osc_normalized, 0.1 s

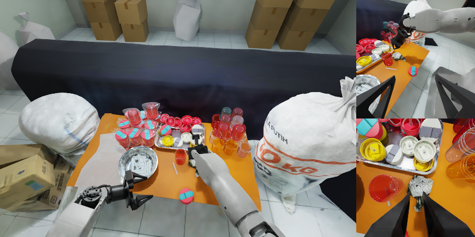R 640 -39 131, 48 3 -88, 8 -100 1, 28. L 387 195 291, 30 -87 -38, -90 -39 19, 89. Base. Camera 158 60 999, 66 1 -75, 0 -100 0

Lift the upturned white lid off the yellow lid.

[0.000, 0.000, 0.000, 0.000, 0.000, 0.000, 0.37, 0.000, 0.000, 0.000, 0.000, 0.000, 0.000, -0.98, 0.031, -0.005, 0.003]
